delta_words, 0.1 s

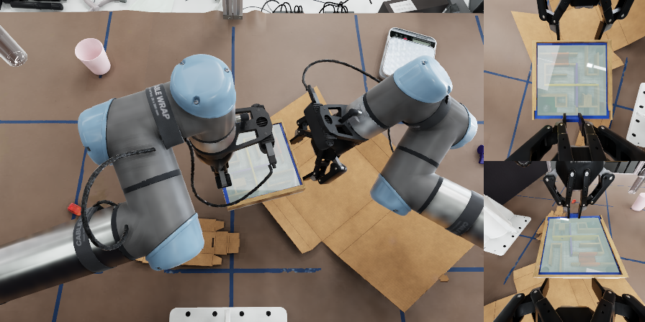R 132 662 245, -52 84 -14, -26 0 97, 88. L -41 629 216, 1 100 0, 25 -1 -97, 28. Camera 792, 1 94 35, 100 -1 0

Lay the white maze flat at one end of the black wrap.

R right 75 up 4 away 2 ccw 10 tipleft 1 L right 87 up 3 near 25 ccw 10 close 28
